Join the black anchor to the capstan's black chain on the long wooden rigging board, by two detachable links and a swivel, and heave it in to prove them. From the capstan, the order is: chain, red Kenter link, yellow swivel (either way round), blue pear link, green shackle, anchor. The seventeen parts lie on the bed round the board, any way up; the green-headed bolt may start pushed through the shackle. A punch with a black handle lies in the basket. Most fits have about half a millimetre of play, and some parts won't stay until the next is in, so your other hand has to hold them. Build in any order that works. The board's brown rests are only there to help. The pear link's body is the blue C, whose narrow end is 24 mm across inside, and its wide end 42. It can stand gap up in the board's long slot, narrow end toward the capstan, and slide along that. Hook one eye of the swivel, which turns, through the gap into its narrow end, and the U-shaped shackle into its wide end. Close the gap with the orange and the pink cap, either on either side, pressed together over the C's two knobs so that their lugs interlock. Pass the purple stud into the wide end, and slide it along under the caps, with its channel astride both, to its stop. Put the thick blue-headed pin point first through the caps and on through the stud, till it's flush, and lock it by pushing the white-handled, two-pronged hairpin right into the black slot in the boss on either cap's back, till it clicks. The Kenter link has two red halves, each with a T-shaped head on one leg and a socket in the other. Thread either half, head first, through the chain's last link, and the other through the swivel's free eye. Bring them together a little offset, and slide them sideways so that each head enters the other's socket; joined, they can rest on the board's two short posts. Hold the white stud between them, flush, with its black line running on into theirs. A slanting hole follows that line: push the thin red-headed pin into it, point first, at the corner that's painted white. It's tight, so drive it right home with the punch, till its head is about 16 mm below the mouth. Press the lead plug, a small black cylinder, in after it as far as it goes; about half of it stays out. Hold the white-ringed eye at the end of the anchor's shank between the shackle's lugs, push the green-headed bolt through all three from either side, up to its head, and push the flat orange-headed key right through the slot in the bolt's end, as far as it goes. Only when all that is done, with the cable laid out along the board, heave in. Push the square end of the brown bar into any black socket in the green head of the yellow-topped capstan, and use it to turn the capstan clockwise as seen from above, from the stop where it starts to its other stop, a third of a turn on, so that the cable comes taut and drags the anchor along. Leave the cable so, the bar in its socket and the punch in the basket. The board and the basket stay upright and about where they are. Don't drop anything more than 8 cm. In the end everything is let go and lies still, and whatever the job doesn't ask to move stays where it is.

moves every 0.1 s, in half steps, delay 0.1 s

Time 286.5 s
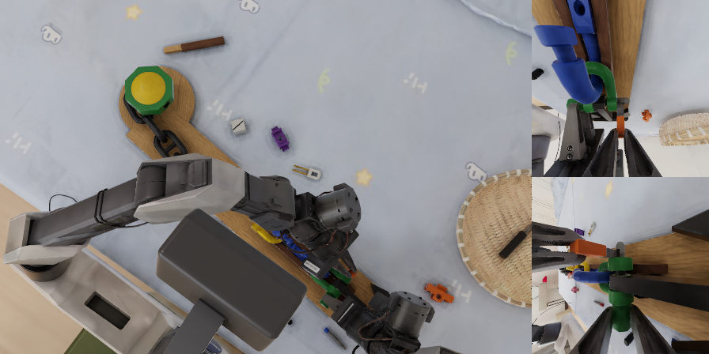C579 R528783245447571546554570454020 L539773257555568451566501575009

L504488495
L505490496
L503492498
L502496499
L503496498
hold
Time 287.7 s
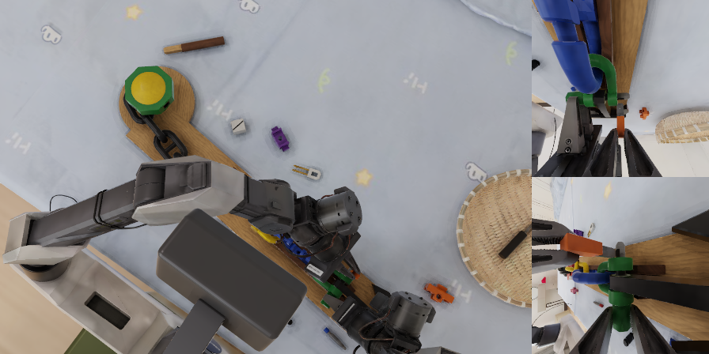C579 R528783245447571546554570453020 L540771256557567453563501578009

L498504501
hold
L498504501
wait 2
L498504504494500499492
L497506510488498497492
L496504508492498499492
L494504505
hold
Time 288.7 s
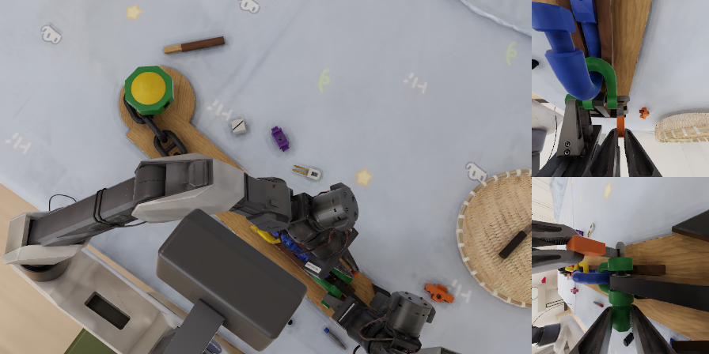C579 R528783245447571546554570453020 L540772257558564450562504578009

L500498503
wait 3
L500502500
L500506500500502500492
L499508498
L502508499
L502510499
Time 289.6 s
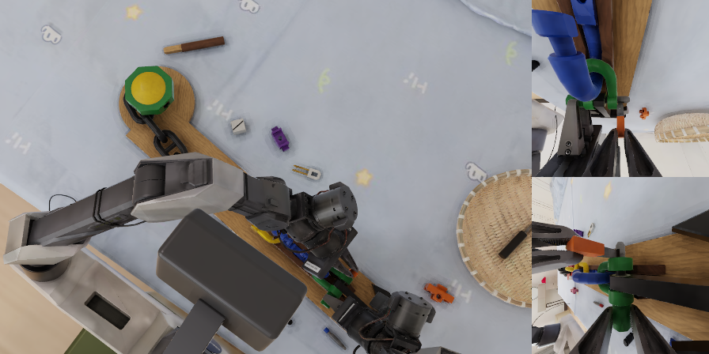C579 R528783245447571546554570453020 L540772257558564450562504578009

L499514498
L499514498
L499514498
L499512498
L498510497
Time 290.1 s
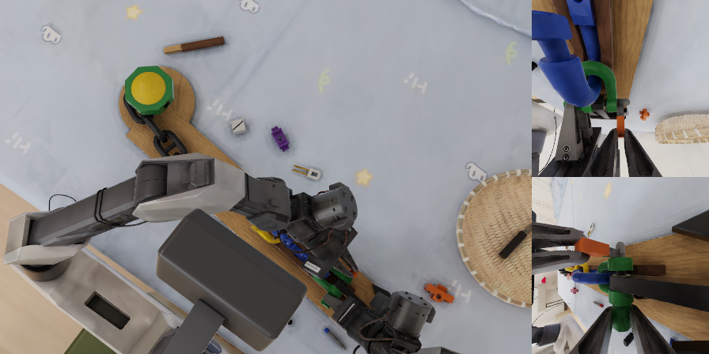C579 R528783245447571546554570453020 L540774257559564450562504578009

L499508498
L499508498
L499506498
L499506498
L499504498
hold
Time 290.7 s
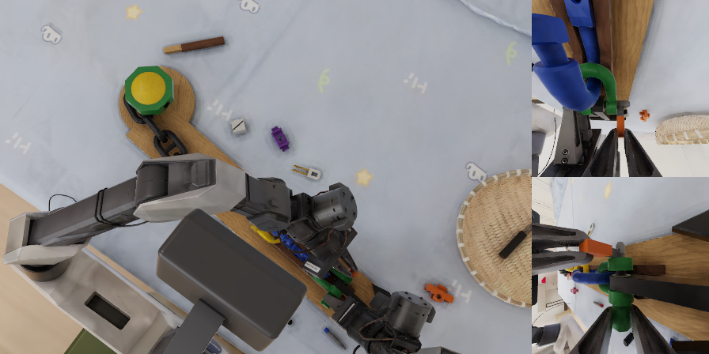C579 R528783245447571546554570453020 L540774257558564450563504578009

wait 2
R499502498496500495490 L499504498
R500502500493500490490 L500506500
R500500500494500492490 L498508501499502498492
L498512501
L497512500
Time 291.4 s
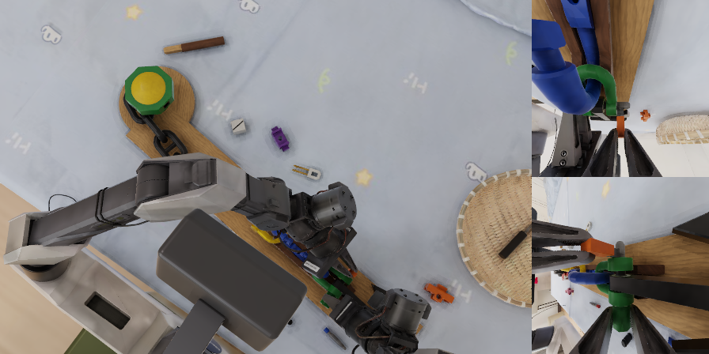C579 R528784245450575544557566451020 L539775257559563449564504577009

L499510498
L499510498
L500506500
L501504502
hold
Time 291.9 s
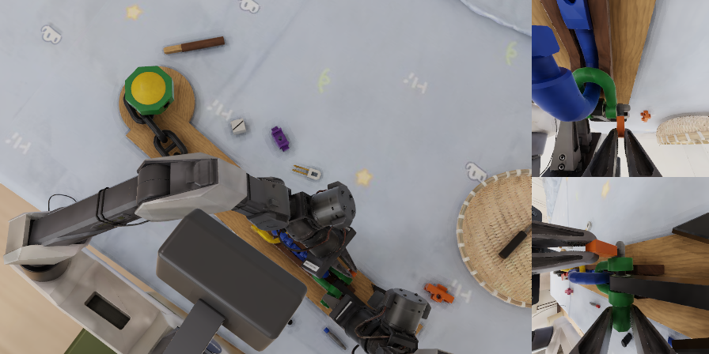C579 R528784245450575544557566451020 L539776257559563449564504577009

hold
hold
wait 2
R502496503 L496510501501500502492
R503494508503500500490 L493518500502500503492
R503492510507500500490 L493522500501500504492
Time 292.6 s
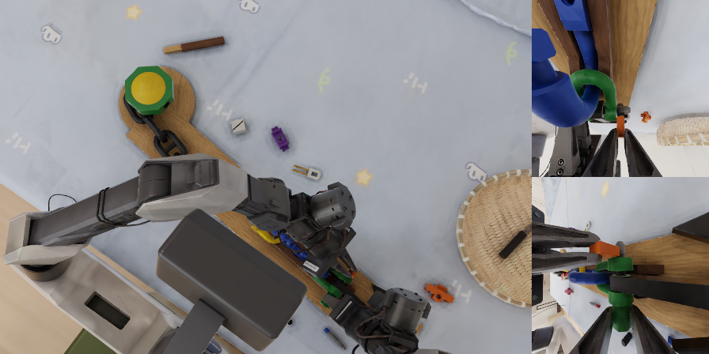C579 R528783245450575543557566451020 L539777257558564449564503577009

R501492512507500500490 L490526500501500504492
R501490514509500499490 L487526499500500507492
R502488516510498500490 L482534499501500512492
R501484519512498499490 L477540499502500513492
R504484522513498498490 L474546499502500516492
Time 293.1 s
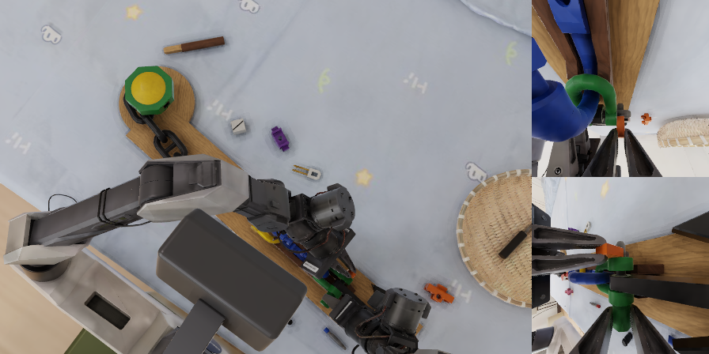C579 R528783245450575543557566451020 L539778257559564450563503577009

R503482525514498499490 L470552500501500519492
R504480526516498498490 L467558499503500520492
R504480526516498498490 L467558499503500520492
R504480526516498498490 L467556499503500520492
R503486520512498499490 L474544499502500516492
R502490513509500499490 L480534497501500512492
R501494509506500498490 L485526496501502509492
R500496507504500499490 L488522497500502507492
R501498504 L489518495500500507492
R501498502500500500490 L492514496499500506492
R501500502 L495508496500500503492
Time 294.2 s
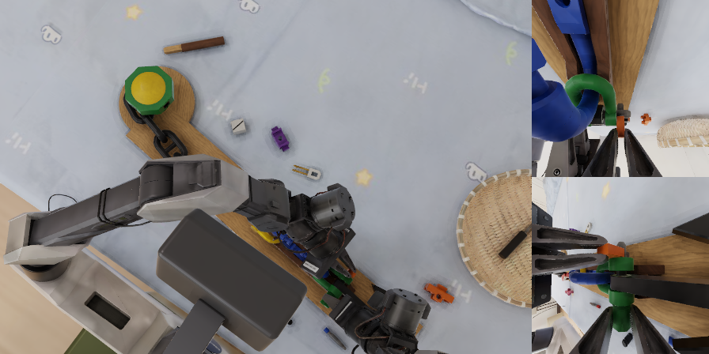C579 R528783245451575544557566451020 L539778257558564450563503577009

R502502499 L498504497500500500492
R502504496498500501490 L500498497
R500504497
R500504497
R500504497
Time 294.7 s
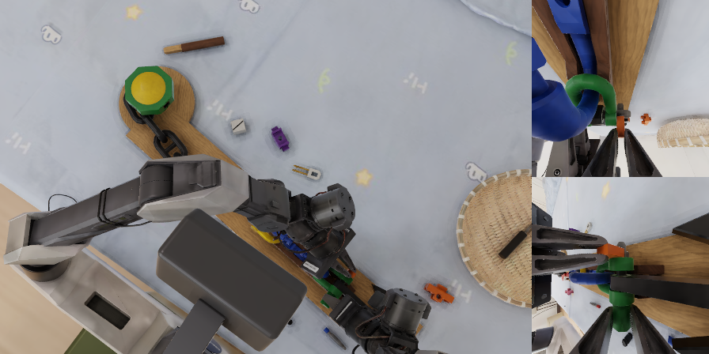C579 R528783245451575544557566451020 L539778257558564450563503577009

R500504497
R500504497
hold
hold
R501498502500500500514 L500500500499500498514
R502494506503500500510 L500500500499500498506
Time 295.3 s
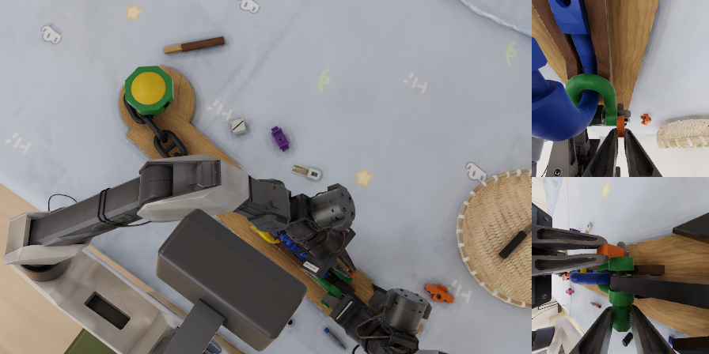C579 R528783245450575544556566451022 L539778257558564450563503577011

R502492506503500500507
R501496502 L503496500
R505488496 L494490509
R511480492 L485486516500500500500
R519468489 L478476521
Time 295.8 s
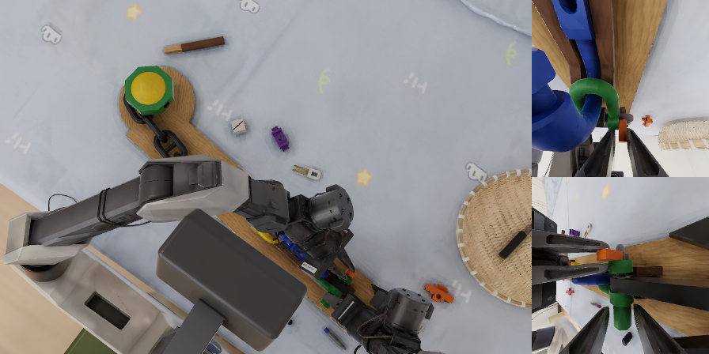C579 R530782244450575543556566451030 L537779257557565449563504577015

R522462486 L479466525
R519464489 L480466524
R517468493 L484468522
R510480497 L491480511
R504490502 L496488505
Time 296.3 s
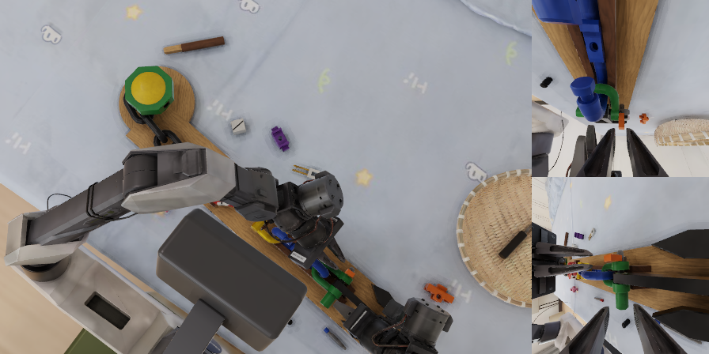C579 R534776241451575544556566451030 L533773261558564450563504578015

R498496501 L500496503
L501496502
L501494502
L501494502
L501496502
hold
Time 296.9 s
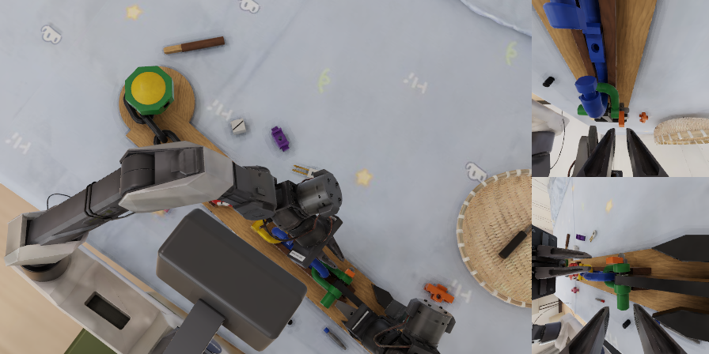C579 R534775241451575545557567451030 L533773261558564450563504577015

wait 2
R491496501505492494500 L491490509509504499500
R485492503510484490500 L483482520516508495500
R477492502514474485500 L475476533524514492500
R473494500517470483500 L469476542530518493500
R465496503523462478500 L462478553537524493506
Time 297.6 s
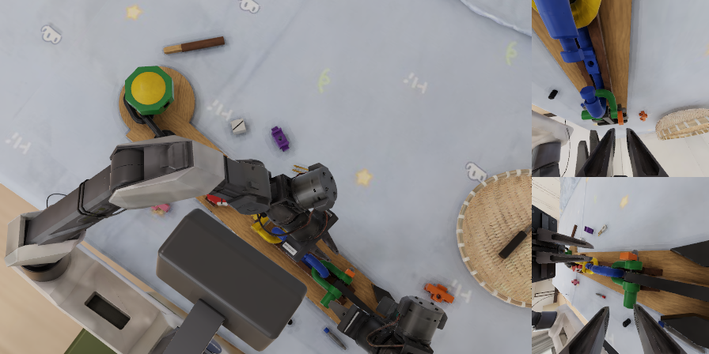C579 R529773242450575544569565469030 L528770267555570454572488569015

R461500504526458474500 L458476561543530491506
R454504504530452473500 L453478571547536490508
R449506505533448471500 L452478577550540491505
R448514503533448471494 L449484579549542496506
R448518503533448471494 L449488577546544499505
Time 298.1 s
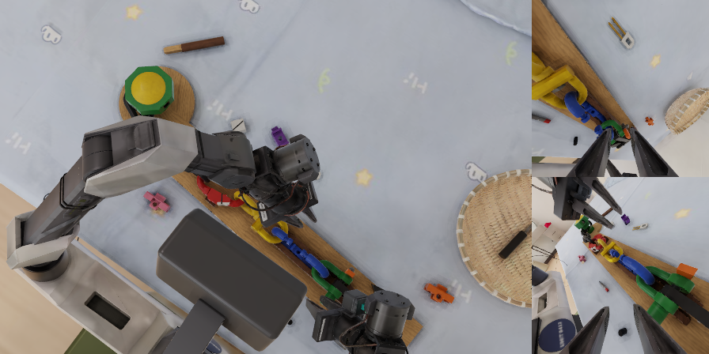C579 R518773245451574546587544523027 L515767283546583469588460525026

R448524501532450469495 L453492579543546501507
R448528501533450471500 L453494579542548504505
R449532498530452473500 L455502580539550506506
R453536497527456473500 L455506577536552508500
R459536498523462478500 L455512580534554512506
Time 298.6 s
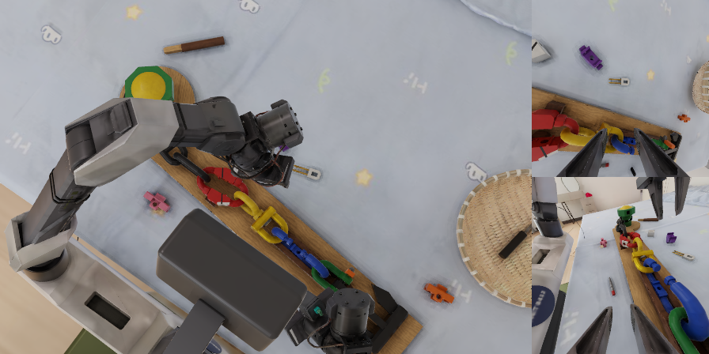C579 R506777248450571549574505568023 L503767302532593483586464464035

R465538496519468481500 L455514577531556515505
R474538494513476483500 L455522577525556517507
R479536491508480487500 L457528576523556518505
R489524491502488493500 L460532574519552519505
R499516491 L464532566514550519500
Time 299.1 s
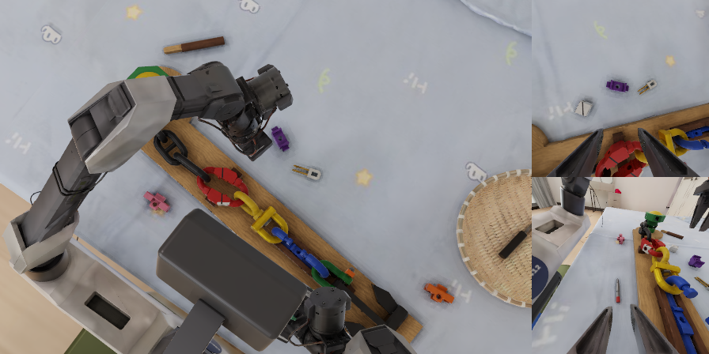C579 R500783249448570549558487580023 L491771321513599494555488417045

R501508494 L471534558510542517505
R502506496 L477534549506536515500
R502506496 L483534537504528512500
R502506496 L487532529503520510500
R502504496 L493522515502510506500
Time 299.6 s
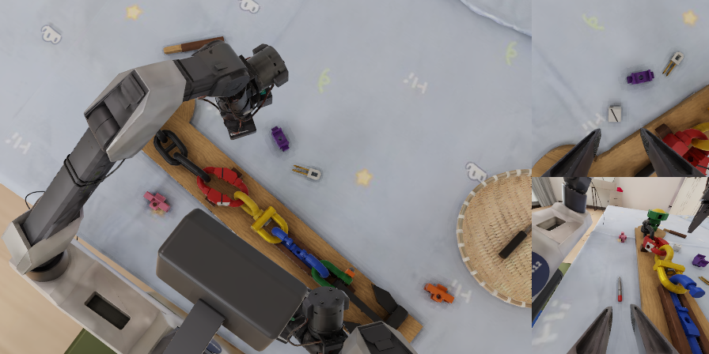C579 R500783248448570548558487581023 L485777332500600498526498403049

L499510506
L501504502
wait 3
R491514509 L501518502
R483528520503500500500 L501530502
R475542520 L496542498
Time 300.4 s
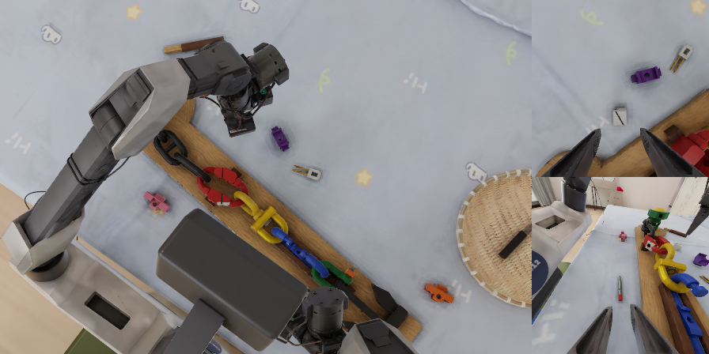C579 R499786250448569550558486580023 L486782333500600500525499403049

R474544519498496501500 L494544499
R480534510 L494532499
R482524513 L496528501
R483520515 L497528500
R483518515 L496528498
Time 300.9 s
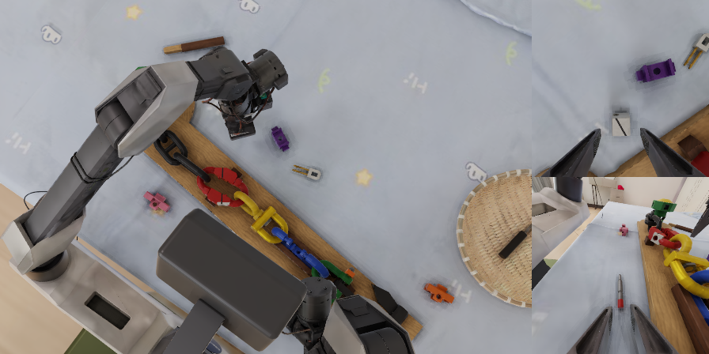C579 R496793253447570548557487581023 L486788334500600500525500403049

R485514511 L496524498
R489506508 L497518500
R492500506 L497518500
R494498505 L498518497
R495498504 L496518498
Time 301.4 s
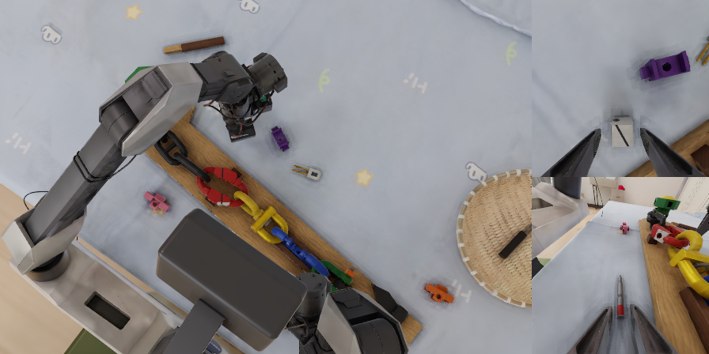C579 R494795254447570548556487582023 L486793334500600500525500403049

R495498504 L496516498
R497498502 L497510500
L499504498
hold
hold
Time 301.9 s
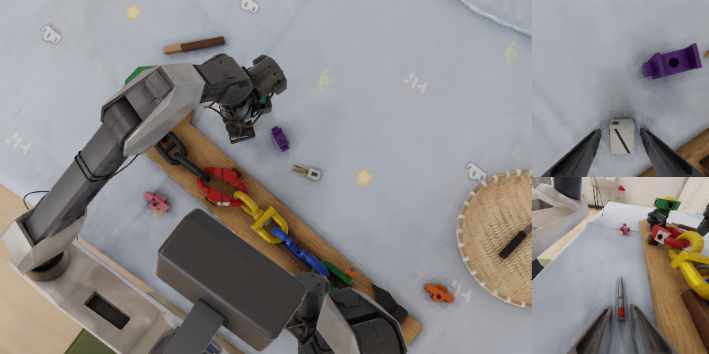C579 R494795254447570548556487582023 L485795334499600499525500403049

hold
R501500502500502500478 L499502498498500501460
R501500502500500500478 L499502498500500500460
R500500500500500500492 L500500500500500500466
R500500500500500500494 L500498500500500500474
R500500500500500500494 L500498500500500500474
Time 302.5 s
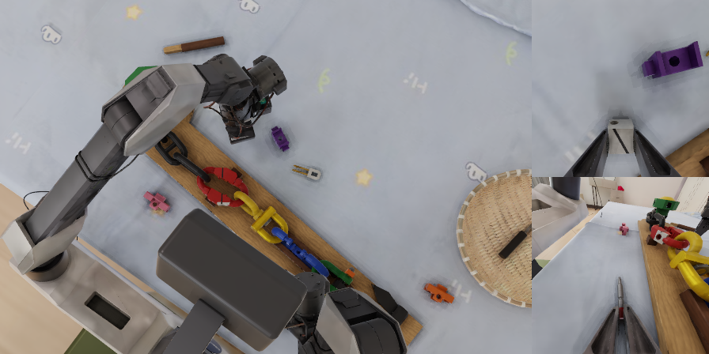C579 R494795255447570548557487581007 L485795334499600499525499403027

R500500500500500500494 L500500500500500500474
R500488500 L502486499
R500476500 L504472499
R501460502 L504460502
R500450507 L505452504
R501450509 L505454504
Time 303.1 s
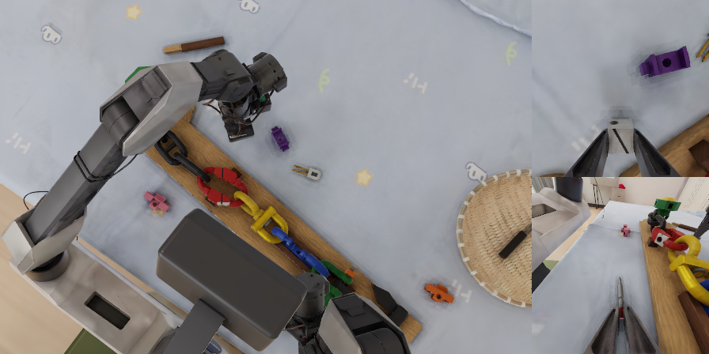C579 R493789254447571547556488582007 L484788334498600498525499403027

R500456510 L506460501
R501472509 L504476502
R500484507 L503490500
R500494503 L503496500
R501496502
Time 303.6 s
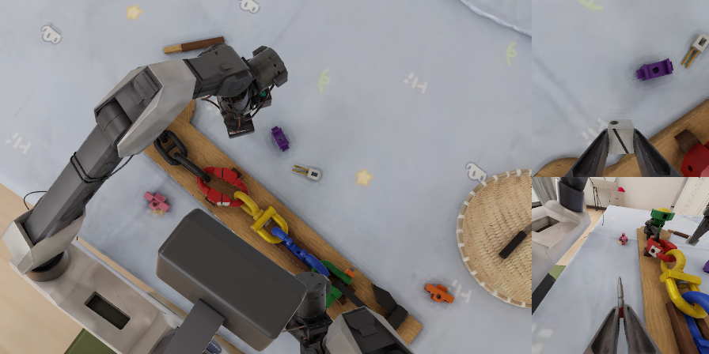C579 R493785254447570548557487582007 L485785334499600499525499403027

hold
hold
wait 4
R495502506494508499494 L496488488502492499490
R488502511490518497494 L494478475500484500490
R477498519490526497494 L490468455500476500490
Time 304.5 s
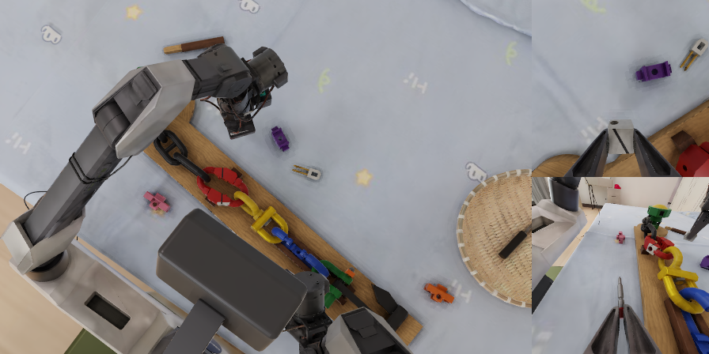C579 R493785256453573550565490575007 L485782331499600499535499406027

R472498523489532498494 L487466445500468500490
R464498529487540499494 L481466427499460498490
R459500532487548499494 L481466417500452497490
R453500537493556500494 L478474409502452499490
R451502538498560501494 L478482409500452497490
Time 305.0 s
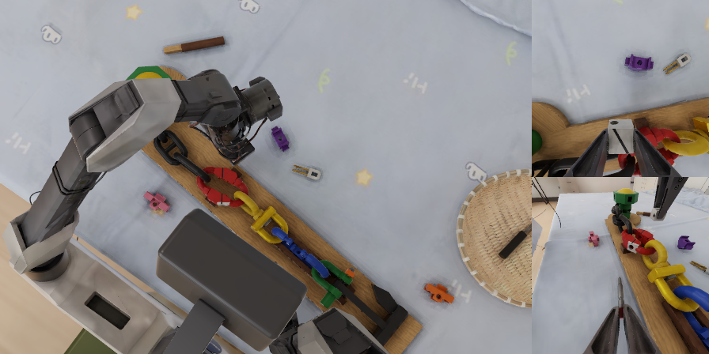C579 R487784264477578558591496542007 L481776314500600499569499427027

R450504534504554502494 L478498419499458498490
R454506531507550502494 L480508433500466500490
R460510527508542504494 L488526457500482500490
R464510526509534506494 L492538476498494501490
R480512530504520502494 L493528490
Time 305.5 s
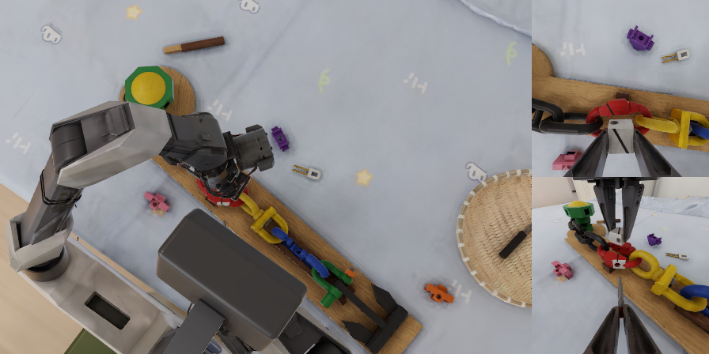C579 R478784273503573568600500495007 L478779300502600499585498448027

R489510535502506499494 L492516496
R498506524 L494508499
R503506510 L497506500
R501506502 L497506500
R501504502 L497504500
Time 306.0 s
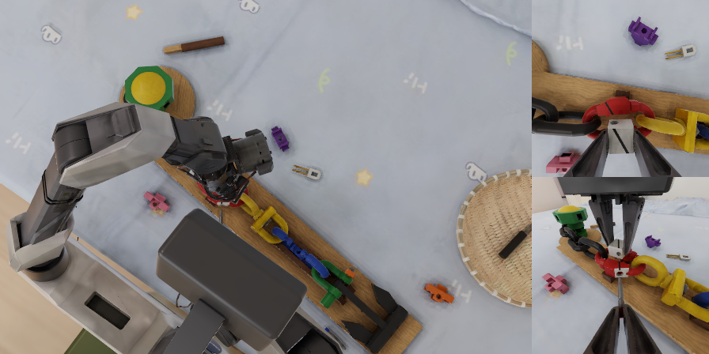C579 R477784277504573568600501493007 L478780299501600498585498448027

R501504502
R501504502
R501504502
hold
hold
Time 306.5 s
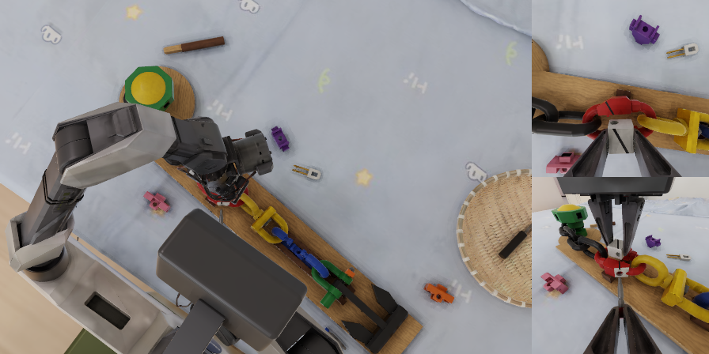C579 R477785277505573568600500493007 L478780299501600498586499448027

hold
L502502506
L504504509
L503504508
L505500504
L504498502
L504498502
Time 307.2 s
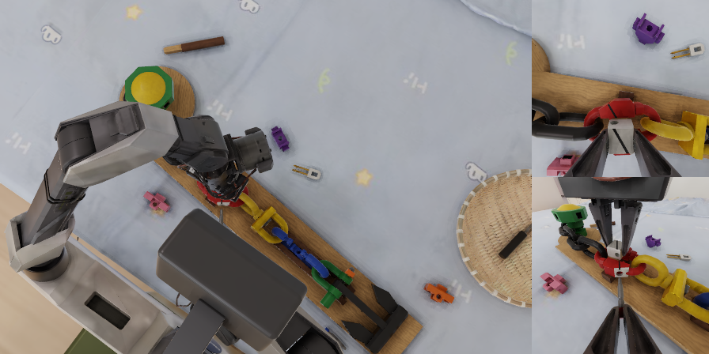C579 R477785277505573568600500493007 L477781301500600498586500449027

hold
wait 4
L499500496
L498502494
L498500494
L498500497
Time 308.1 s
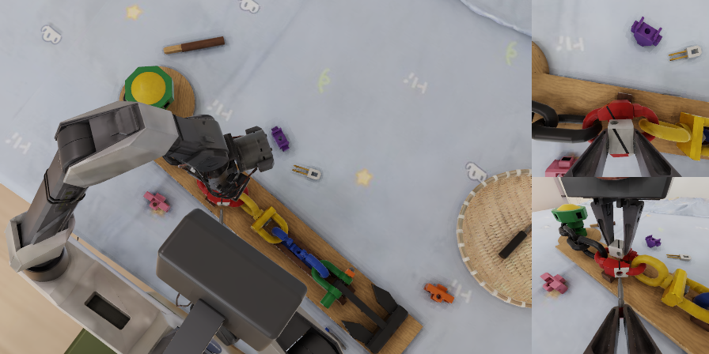C579 R477785277505573568600500493007 L478781301500600499586499449027

hold
hold
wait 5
L500506500
L498512501
L498510501
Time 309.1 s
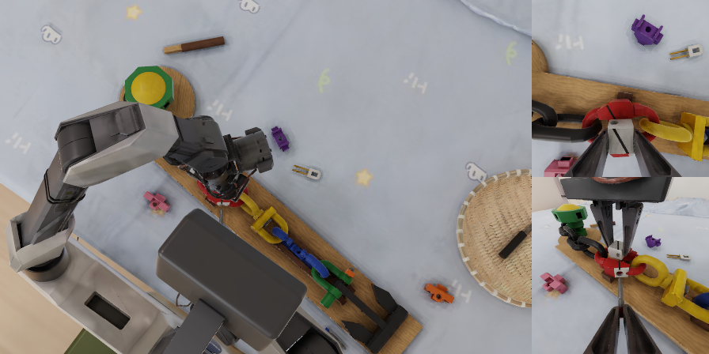C579 R477785277505573568600500493007 L478782300501600499586499449027

L498512501
L500514500501502502490
L500516500
L500518500
L498518501
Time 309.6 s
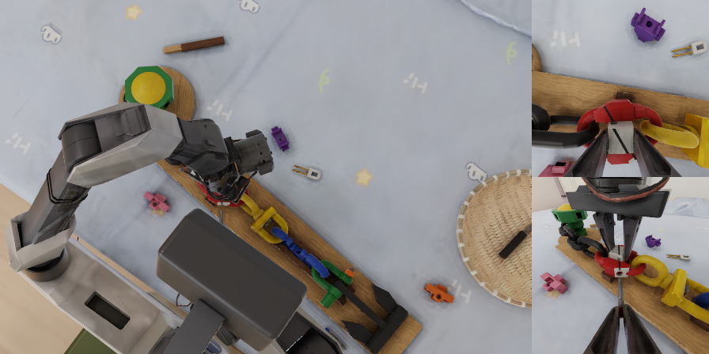C579 R477785277505573568600500493007 L478784300501600499586499448027

L497518500
L498512501
L498506501
hold
hold
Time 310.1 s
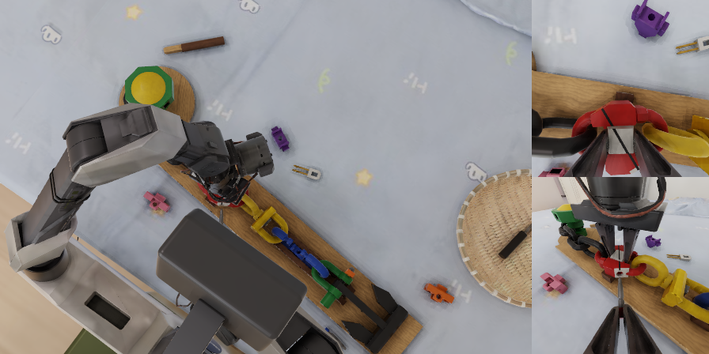C579 R477785277505573568600500493007 L478787300500600499585499448027

hold
R500502503 L500504500
R500504507 L500506500
R500504507 L500506500
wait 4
R499500506
R501500512
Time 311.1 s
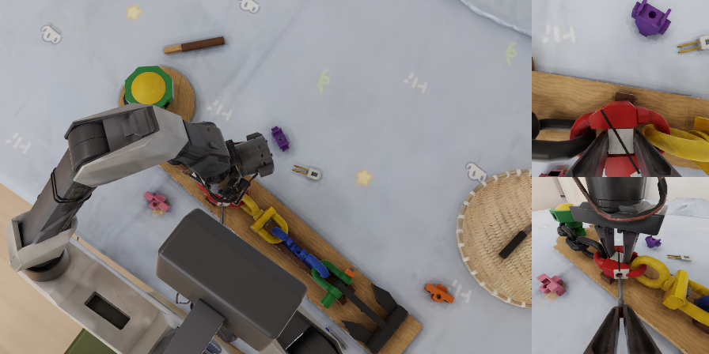C579 R477785278505573568600500493007 L478787300500600499585499448027

R500500510
R500500510
R499500513
R501500512
R501502512
